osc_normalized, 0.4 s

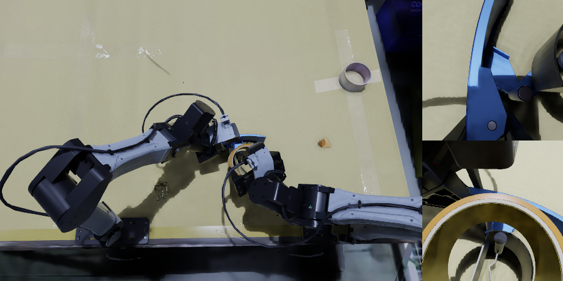R 164 -60 98, 71 42 -56, 51 -86 0, 91. L 235 8 39, 16 -56 -81, -96 -30 1, 24. Camera -49 26 892, 33 1 -94, -1 -100 -2

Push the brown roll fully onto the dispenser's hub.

[0.000, 0.010, -0.002, -0.004, 0.003, -0.002, -0.03, 0.000, 0.000, 0.000, 0.000, 0.000, 0.000, 1.00]
